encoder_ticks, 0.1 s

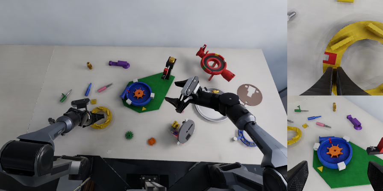R joints 9 80 -44 80 40 -104, 303 -82 233, 43 75 -50, 87 -50 -1, 79. L joints -5 85 -22 13 21 -30, 216 307 46, 22 8 -97, 24 -97 -2, 5. Camera -17 24 871, 42 2 -91, 5 -100 0
2150,2958,1550,2956,2502,868,79,1995,3013,1793,2200,2292,1707,5

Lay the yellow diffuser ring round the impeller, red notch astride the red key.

2150,2958,1550,2956,2502,868,79,1997,3004,1781,2184,2304,1719,0
